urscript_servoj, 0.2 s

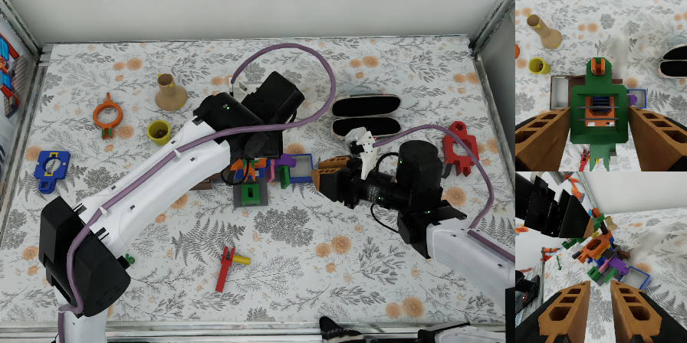R joints 11 82 32 22 -47 6, 324 -119 144, 45 83 -33, 70 -56 -44, 24. L joints -45 118 111 -63 -23 -42, 382 19 170, 49 4 -87, 4 -100 -2, 68. Camera 5 -2 845, 42 0 -91, -1 -100 -1
servoj([0.1930, 1.4320, 0.5522, 0.3919, -0.8133, 0.1076]) # right
rq_move(190) # right
servoj([-0.7872, 2.0548, 1.9414, -1.0975, -0.3947, -0.7285]) # left
rq_move(70) # left

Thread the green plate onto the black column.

servoj([-0.7885, 2.0430, 1.8597, -1.0138, -0.3946, -0.7313]) # left
rq_move(102) # left
